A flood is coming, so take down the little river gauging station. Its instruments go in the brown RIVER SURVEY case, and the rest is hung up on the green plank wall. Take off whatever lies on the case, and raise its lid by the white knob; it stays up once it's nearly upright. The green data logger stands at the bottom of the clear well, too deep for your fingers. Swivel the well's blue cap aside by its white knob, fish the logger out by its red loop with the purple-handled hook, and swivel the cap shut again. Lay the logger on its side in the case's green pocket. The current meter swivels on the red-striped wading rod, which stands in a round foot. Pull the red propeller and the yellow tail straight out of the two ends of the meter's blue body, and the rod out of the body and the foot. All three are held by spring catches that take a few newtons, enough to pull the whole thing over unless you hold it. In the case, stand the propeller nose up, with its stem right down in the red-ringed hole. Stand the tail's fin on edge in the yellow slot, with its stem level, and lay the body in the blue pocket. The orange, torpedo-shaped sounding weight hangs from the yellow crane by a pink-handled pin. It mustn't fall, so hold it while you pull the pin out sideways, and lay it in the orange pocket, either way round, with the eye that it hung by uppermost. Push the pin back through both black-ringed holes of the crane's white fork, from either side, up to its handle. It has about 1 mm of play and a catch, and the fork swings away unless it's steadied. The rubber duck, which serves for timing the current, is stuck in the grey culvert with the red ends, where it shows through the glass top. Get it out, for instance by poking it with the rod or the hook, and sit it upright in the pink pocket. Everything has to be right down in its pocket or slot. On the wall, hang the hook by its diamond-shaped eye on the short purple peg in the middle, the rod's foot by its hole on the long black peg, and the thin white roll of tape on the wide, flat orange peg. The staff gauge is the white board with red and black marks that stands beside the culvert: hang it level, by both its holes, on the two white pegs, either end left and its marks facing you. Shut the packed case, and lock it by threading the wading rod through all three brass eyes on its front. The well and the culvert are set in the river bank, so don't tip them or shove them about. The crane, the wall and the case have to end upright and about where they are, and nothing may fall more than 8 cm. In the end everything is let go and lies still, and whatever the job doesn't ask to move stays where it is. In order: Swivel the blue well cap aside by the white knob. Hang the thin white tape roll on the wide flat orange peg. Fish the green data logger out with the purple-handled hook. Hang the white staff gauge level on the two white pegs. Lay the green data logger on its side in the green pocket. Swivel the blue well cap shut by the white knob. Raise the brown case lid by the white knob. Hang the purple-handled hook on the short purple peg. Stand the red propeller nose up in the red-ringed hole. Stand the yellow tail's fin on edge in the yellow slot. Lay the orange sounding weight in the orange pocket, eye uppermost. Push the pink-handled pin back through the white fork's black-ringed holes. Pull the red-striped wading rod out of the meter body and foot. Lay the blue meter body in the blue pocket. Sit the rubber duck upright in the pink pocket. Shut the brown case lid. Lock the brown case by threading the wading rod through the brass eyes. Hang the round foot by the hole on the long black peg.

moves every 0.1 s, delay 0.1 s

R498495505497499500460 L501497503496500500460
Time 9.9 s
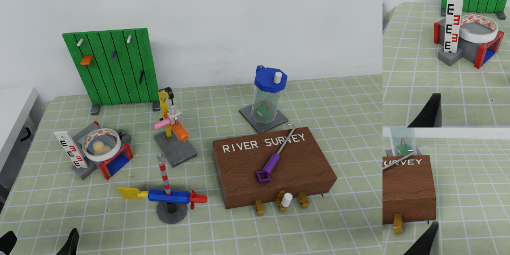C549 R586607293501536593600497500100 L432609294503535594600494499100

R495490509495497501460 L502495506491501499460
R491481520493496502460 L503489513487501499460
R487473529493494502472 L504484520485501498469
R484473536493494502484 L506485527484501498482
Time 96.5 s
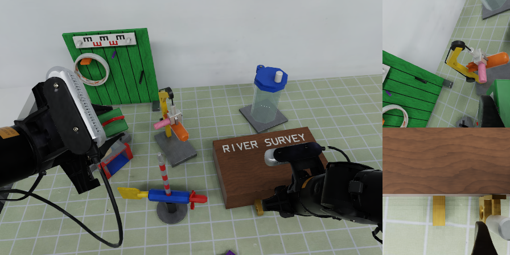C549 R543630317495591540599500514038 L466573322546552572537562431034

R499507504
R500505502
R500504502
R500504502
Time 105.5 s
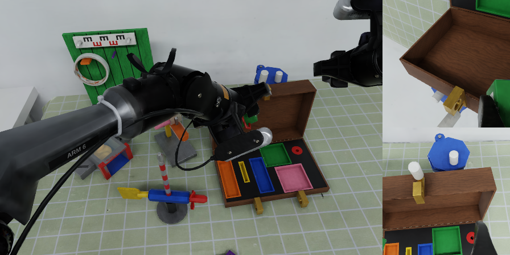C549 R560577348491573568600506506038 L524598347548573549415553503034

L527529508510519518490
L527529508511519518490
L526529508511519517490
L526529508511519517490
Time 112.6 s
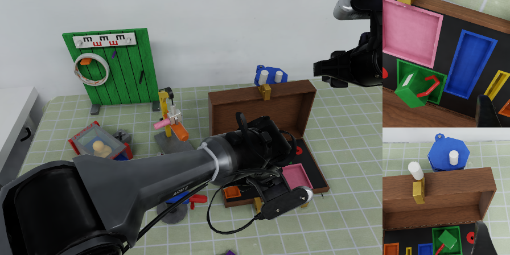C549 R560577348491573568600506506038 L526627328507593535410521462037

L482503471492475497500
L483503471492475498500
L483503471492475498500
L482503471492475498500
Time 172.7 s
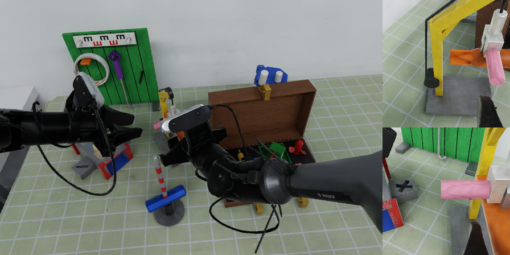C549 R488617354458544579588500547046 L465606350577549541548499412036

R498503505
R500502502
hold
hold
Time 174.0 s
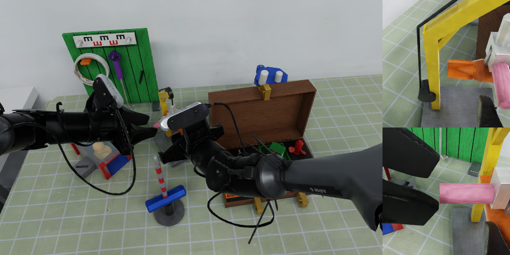C549 R487618355457544578588501548024 L472611354577549541548498412036

L508505506
L506504505
L506504504
L507504504
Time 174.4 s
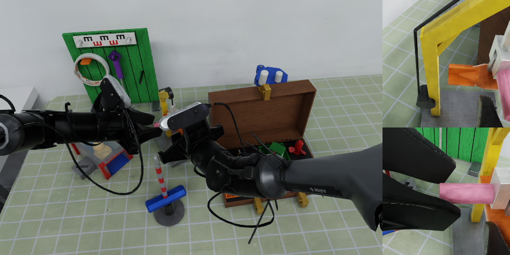C549 R487618355457544578588501548024 L474612355577549541548498412036

L507504505
L505503504
L503502503
L502501502
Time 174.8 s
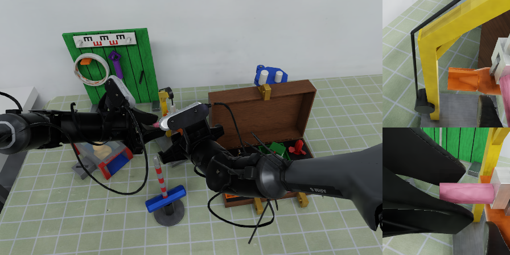C549 R487618355457544578588500548024 L476613356577549541548498412036

hold
hold
hold
L500500500501500500464
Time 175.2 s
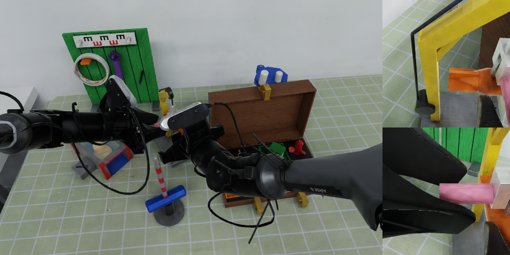C549 R488618355457544578588500548024 L476613356577549541548498412036

L500500500501500500464
L500500500500500500479
L499500499500500500488
L499501499500500500488
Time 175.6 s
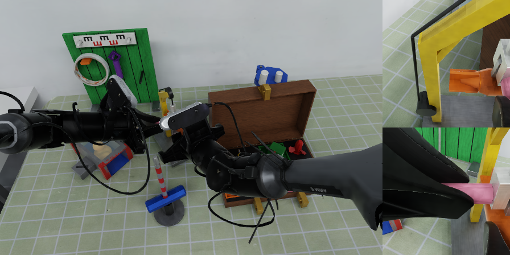C549 R488618355457544578588500548024 L476613356577549542548499412013

L499501499500500500488
L499501499
L500500499
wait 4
L497500498
L493500497
L490500495
L487500493
L485500492
R502501501 L483500492
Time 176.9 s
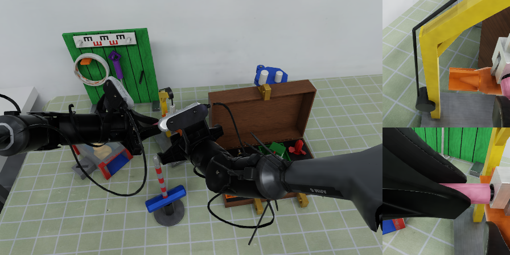C549 R487618354456544578587500549024 L475613355577548541548498412013

R503501502 L482501492
R504500503 L482501492
R504501504 L485501494
R503501503 L487501495
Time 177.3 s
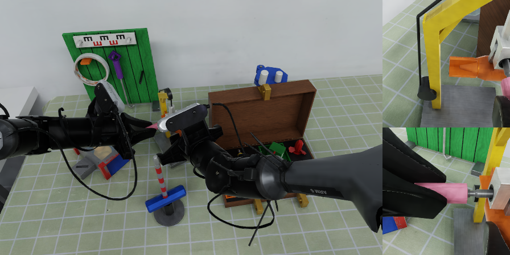C549 R487618354456545578587500549024 L471613353577548541548498412014

R498498500 L489500495
R495496498 L491498494
R495496498 L495498495
R496496499 L495497494
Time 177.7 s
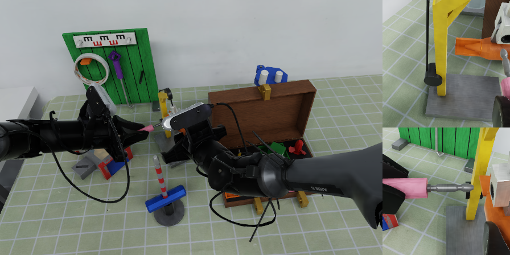C549 R489619355458545578588500547024 L467614352576549542549498413014

R497497499 L495497493
R497497499 L496498494
R497497499 L498498496
R498497500 L500498497
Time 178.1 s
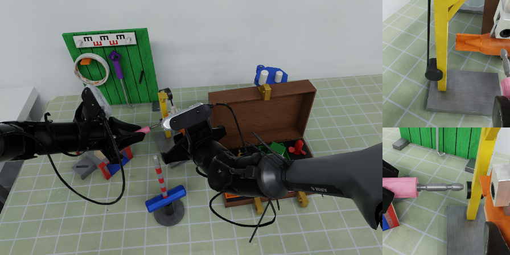C549 R489619355457545578588500548024 L465614351576549542549498413014

R499497501 L501497497
R499497501 L501498497
R499497501 L501497497
R499498501 L501498498
L500498498
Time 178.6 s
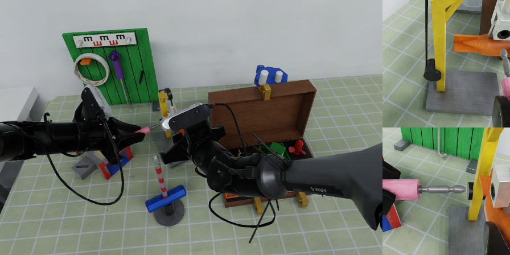C549 R488619355457545578588501548024 L466613351577549541548499412014

hold
hold
hold
hold
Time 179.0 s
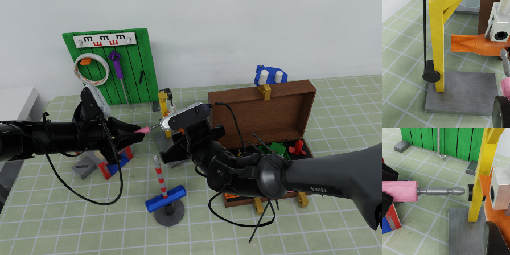C549 R488618355457545578588501548024 L465613350577549541548499412014

hold
R503501492
R506502485
R511504476
R515504471
R519503470
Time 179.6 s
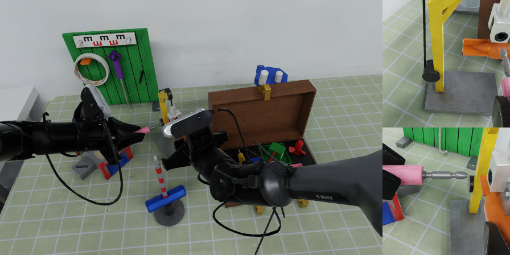C549 R490619349457545578588500548024 L465613350577549541548499412014

R521503470499501501490
R529505473499507501490
R535508476499512501490
R541510479499517500490
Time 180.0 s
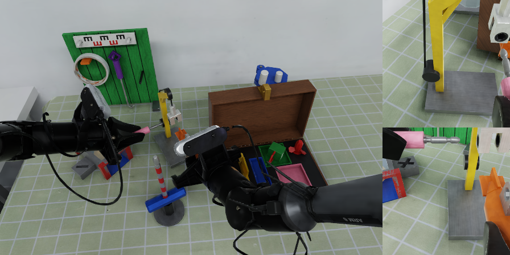C549 R497621340460545580590501544024 L465613350577549541548499412014

R545512482499521500490
R538510486499518500490
R536513487499516499490
R534515487499515499490
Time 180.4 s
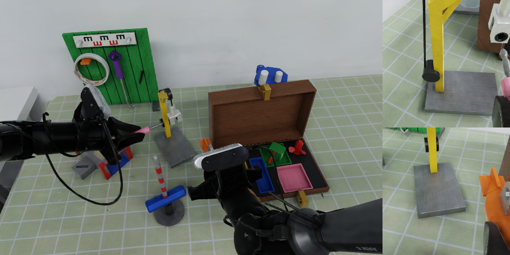C549 R507623335475545586596501528024 L465613350577549541548499412014

R528514489499512499490
R521519492499508499490
R514524495498504498490
R510526496498502498490
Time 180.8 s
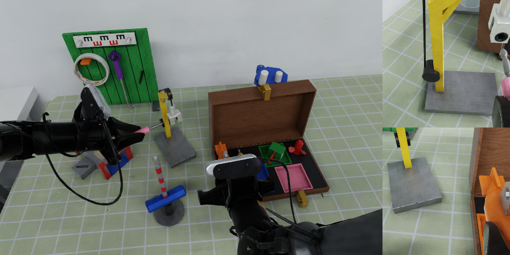C549 R514626333485544588599501517024 L465613350577549541548499412014

R508523497
R507519497
R507516498
R507515498
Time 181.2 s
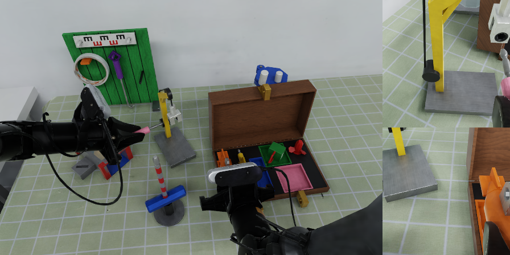C549 R514631332485545588599501516024 L465613350577549541548499412014

R508515499499501498490
R508515499
R508514499
R507510499
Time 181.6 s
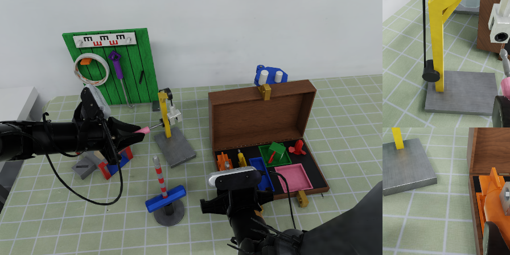C549 R514634332486545588599501515024 L465613350577549541548499412014

R507507499
R507506499
R507505498
R507506498
R507506498
R506505499
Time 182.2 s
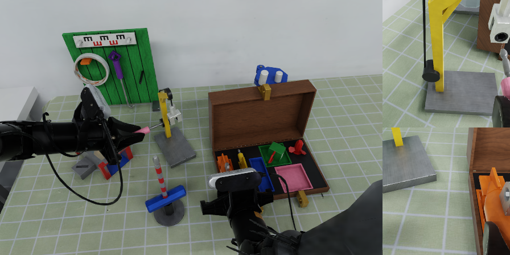C549 R515636332486545588599501515024 L465613350577549541548499412014

R504503499
R503502500
hold
hold
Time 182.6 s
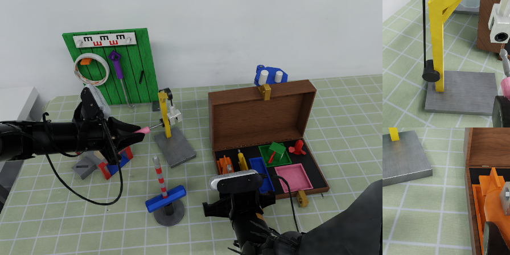C549 R516636331486546588599500515024 L465613350577549541548499412014

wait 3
R499500501501500500490
R499500502
R499501502502500501490
R498501502
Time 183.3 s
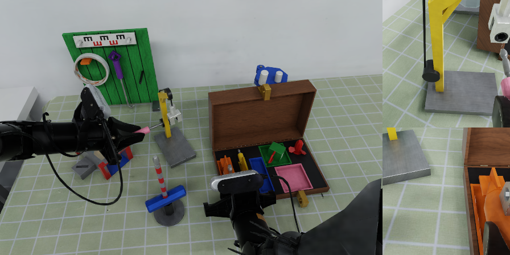C549 R516637332487545588599499515024 L465613350577549541548499412014

R498501501
R499501501
R499501501
R499502501
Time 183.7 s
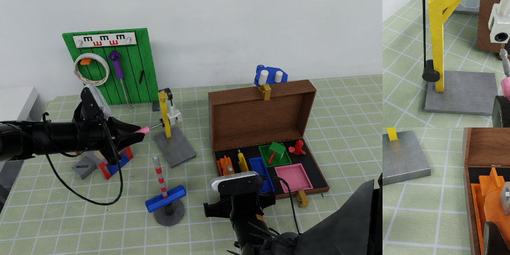C549 R516637332486544589599500515024 L465613350577549541548499412014

R499503501
R499504501
R500504501
R499503501501501500490
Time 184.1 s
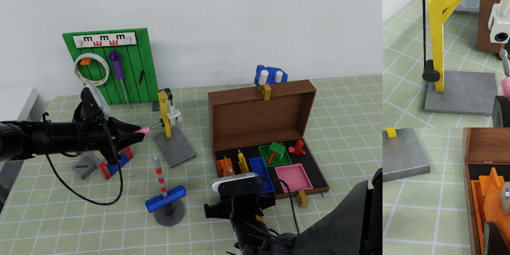C549 R516639332486545588599500515024 L465613350577549541548499412014

R499501501
hold
R498499501
R498499501
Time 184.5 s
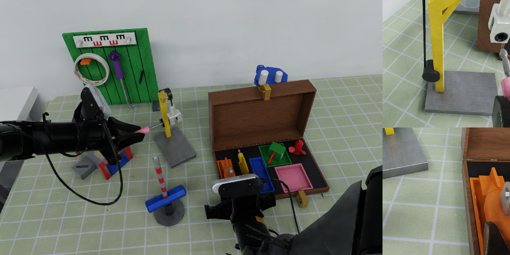C549 R517640332487544589599499515024 L465613350577549541548499412014

R498499501500501501515
R499499501500501501515
R499499501500500501513
hold
R500502499
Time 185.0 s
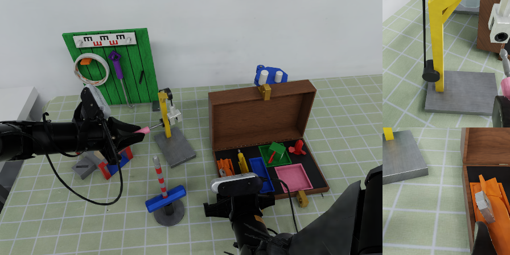C549 R516639333487543589599500514038 L465613350577549541548499412014

R500502498
R499491498
R499480498
R498469501499497500500
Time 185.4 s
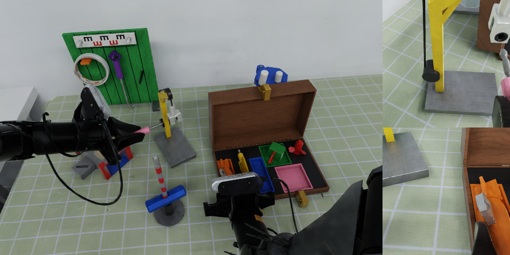C549 R516637333487543589599501514038 L465613350577549541548499412014

R498465505499495500500
R494469510500489501500
R491474515500484502500
R485477518501479503500
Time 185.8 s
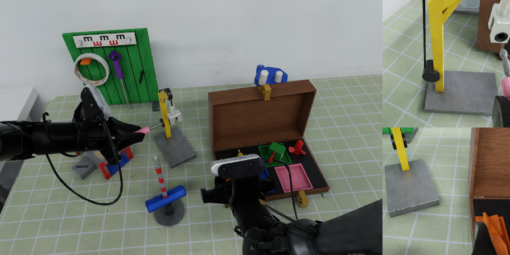C549 R514626336480541589598504520038 L465613350577549541548499412014

R481478517501477504500
R480478515501477503500
R479476514502478503500
R478473513502479502500
